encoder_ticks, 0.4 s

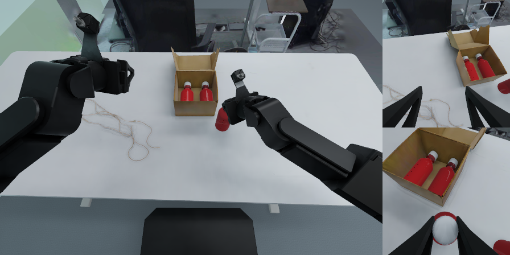R joints -25 30 54 -105 -34 -28 48, 560 -90 133, 67 32 -67, 43 -90 0, 29. L joints 29 -45 -43 126 38 43 -60, 551 208 284, 79 -17 -58, -21 -98 1, 60. Torso joints 43. Base. Camera 219 23 580, 50 2 -87, 0 -100 -2
1769,2385,2660,851,1658,1726,2595,29,2374,1530,1558,3487,2486,2542,1367,60,43,0,0,2048

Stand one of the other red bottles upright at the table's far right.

1762,2379,2665,858,1659,1724,2597,0,2374,1530,1558,3487,2486,2542,1367,61,43,0,0,2048
